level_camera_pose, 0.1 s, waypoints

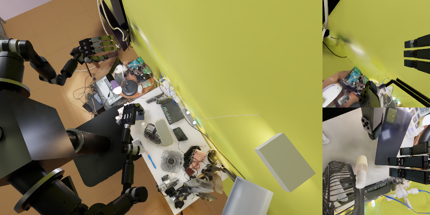R -215 1220 240, 40 90 -17, -58 11 -80, 49, tips -106 -55 138, -136 -142 125, -84 -131 134, -62 -151 126. L -386 982 670, 65 63 42, 54 -78 33, 114, tips -112 41 144, -161 174 130, -136 197 129, -109 216 121. Camera 1278, 0 97 26, 100 0 0
R446805310540590483442511420049t500500500i500500500m500500500r500500500 L404746417565563542554422533114t500500500i500500500m500500500r500500500

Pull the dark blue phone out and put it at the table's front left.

R440805305542590486448511415047m500499500 L404745417m501499500r501499500
